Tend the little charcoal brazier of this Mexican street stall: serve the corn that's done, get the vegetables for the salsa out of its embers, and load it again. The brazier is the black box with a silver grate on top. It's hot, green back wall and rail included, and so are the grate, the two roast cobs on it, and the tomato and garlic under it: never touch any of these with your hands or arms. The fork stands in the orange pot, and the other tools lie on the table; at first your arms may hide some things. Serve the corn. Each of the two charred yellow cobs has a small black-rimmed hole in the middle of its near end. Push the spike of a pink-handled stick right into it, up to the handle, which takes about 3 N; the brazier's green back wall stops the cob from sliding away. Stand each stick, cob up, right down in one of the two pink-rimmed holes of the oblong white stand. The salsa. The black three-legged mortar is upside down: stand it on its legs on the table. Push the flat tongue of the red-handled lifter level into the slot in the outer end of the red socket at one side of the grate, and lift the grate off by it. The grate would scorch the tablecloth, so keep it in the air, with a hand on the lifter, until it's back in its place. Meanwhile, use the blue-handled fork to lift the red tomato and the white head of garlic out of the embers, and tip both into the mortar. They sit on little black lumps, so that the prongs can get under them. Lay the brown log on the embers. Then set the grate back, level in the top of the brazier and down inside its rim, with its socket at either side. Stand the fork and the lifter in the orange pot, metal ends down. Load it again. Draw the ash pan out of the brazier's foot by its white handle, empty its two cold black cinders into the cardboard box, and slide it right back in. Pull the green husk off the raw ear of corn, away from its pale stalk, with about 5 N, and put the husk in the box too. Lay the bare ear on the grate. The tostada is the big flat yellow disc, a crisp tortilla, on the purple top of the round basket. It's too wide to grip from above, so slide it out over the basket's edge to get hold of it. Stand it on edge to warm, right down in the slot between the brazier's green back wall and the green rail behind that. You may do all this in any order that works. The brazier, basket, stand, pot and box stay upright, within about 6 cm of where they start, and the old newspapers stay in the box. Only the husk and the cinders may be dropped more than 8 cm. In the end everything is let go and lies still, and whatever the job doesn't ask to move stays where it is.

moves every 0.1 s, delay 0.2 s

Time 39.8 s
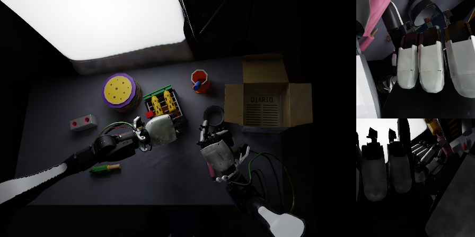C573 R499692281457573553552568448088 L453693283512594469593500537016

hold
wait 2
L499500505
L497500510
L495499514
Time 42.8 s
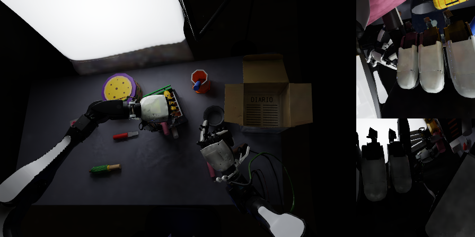C573 R499692281457573553552568448088 L453691288527565429594499535016

L495502505
L495502505
L496501505
L497501504
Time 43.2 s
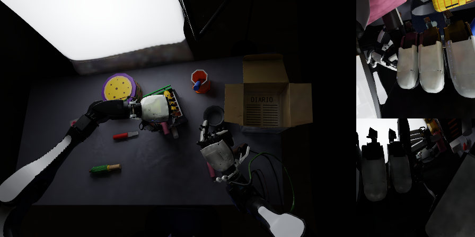C573 R499692281457573553552568448088 L452691288527565429594500535016

L498499502
L502498497
L502498497
L502499497
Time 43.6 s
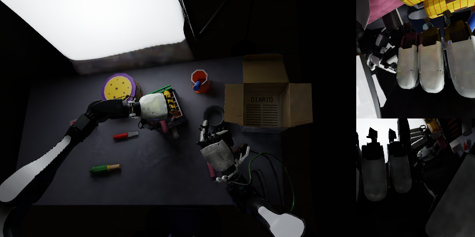C573 R499692281457573553552568448088 L451692290527567431593501537016

L502499497
L502499497
L501499498
L502500498
L502500498
L502500498
L502500498
